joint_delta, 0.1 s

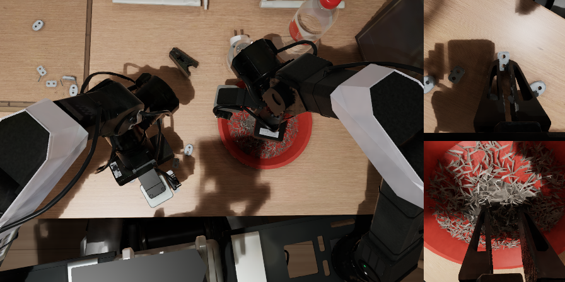R joints 27 114 -56 26 -2 -44, 263 -200 23, -2 1 -100, 94 -33 -2, 26. L joints -49 135 -86 44 -21 111, 179 16 19, -47 -19 -87, -37 93 0, 8. Camera 149 -19 850, 10 -9 -99, -14 -99 8

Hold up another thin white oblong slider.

R486500502500498472501 L500500500500500500495
